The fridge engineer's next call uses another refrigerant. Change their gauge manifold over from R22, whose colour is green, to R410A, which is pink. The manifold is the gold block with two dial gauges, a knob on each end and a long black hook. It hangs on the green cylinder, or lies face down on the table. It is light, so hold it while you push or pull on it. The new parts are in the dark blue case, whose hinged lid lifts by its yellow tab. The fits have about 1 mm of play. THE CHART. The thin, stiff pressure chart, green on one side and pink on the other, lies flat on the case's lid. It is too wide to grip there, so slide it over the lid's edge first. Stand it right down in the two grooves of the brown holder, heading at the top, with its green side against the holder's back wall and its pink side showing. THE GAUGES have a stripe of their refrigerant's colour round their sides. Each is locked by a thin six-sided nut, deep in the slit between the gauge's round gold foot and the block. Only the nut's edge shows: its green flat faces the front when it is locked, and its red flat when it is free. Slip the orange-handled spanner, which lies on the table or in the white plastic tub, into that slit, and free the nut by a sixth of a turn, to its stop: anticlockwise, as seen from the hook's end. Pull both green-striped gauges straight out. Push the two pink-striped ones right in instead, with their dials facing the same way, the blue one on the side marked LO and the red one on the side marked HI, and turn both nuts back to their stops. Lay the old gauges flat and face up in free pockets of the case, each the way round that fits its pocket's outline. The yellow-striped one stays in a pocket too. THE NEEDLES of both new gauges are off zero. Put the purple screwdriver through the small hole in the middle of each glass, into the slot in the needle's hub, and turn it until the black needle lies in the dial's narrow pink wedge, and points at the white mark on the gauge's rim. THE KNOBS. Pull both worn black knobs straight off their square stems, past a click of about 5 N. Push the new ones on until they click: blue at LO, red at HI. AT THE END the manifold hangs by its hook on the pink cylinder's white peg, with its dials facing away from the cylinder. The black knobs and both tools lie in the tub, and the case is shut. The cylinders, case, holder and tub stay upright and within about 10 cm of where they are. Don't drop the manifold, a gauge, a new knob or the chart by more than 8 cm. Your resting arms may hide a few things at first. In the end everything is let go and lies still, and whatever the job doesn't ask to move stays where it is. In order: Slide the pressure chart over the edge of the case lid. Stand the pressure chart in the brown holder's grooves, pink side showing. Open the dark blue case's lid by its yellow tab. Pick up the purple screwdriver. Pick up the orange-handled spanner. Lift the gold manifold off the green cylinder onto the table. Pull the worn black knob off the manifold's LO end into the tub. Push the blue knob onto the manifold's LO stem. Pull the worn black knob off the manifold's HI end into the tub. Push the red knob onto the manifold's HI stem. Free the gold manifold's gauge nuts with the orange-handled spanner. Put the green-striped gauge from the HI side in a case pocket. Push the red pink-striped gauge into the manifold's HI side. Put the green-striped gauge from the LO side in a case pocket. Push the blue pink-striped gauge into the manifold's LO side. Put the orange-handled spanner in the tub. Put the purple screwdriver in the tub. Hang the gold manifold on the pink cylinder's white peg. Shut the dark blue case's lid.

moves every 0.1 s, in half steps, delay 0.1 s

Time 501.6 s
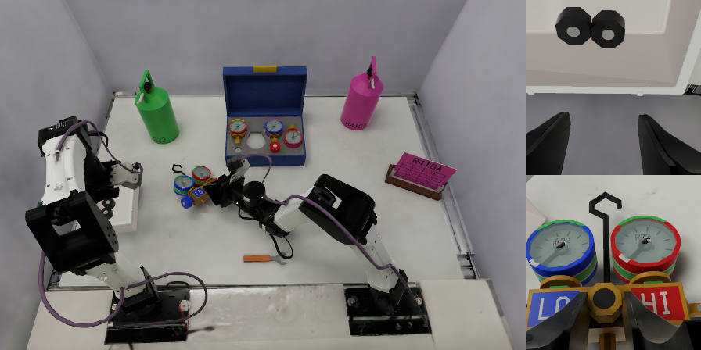C559 R458716376423509563560543568022 L388700357499600501514501401044

R486444461455474550490
R488446461455474548490
R490448461455474548490
R488452459454474546490
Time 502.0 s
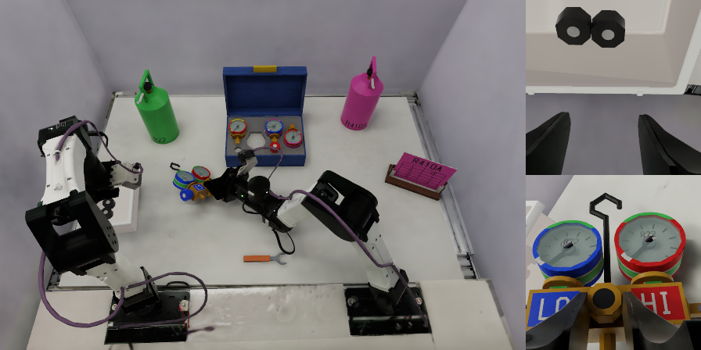C559 R459714378421508561550567555022 L388700357499600501514501401044

R488456457452474545490
R490460459452474543490
R492462462454474544490
R492466464468476534490
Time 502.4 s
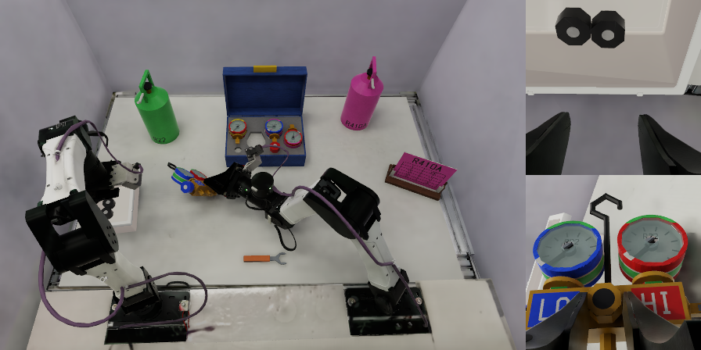C559 R459712378419508558535586537022 L388700357499600501514501401044

R490466463483478525490
R488468461495480518490
R486468459503480512490
R488468461507480510490
